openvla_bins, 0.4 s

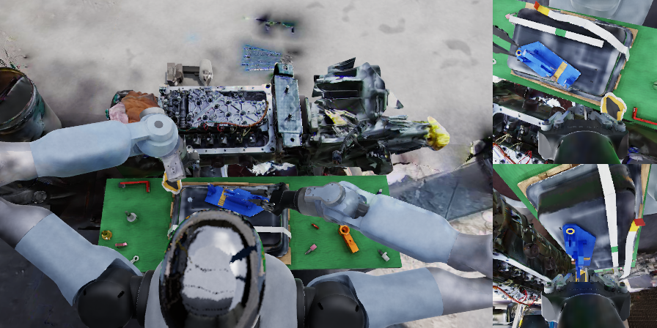R 17 97 1104, -73 1 69, -34 87 -37, 21. L -158 25 1124, 14 30 94, -95 32 4, 19. Camera 1726, 1 -38 -92

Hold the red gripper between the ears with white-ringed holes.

139 117 106 128 125 110 71 84 127 134 123 123 69 47
